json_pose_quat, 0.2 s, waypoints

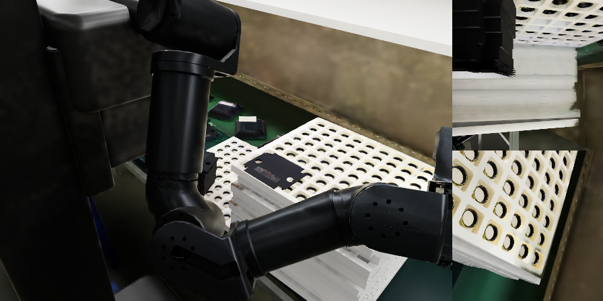R 257 -532 262, 71 41 -57, 49 -87 -2, 107. L 146 111 120, 41 -91 -5, 2 -4 100, 17. Camera -327 -683 707, 56 63 -54, 75 -66 0
{"right": {"position": [0.257, -0.532, 0.262], "rotation": [0.123, -0.858, -0.219, -0.448], "gripper": 0.107}, "left": {"position": [0.146, 0.111, 0.120], "rotation": [0.674, 0.708, 0.152, 0.144], "gripper": 0.017}}

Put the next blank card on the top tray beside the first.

{"left": {"position": [0.148, 0.111, 0.127], "rotation": [0.668, 0.713, 0.153, 0.145], "gripper": 0.000}}
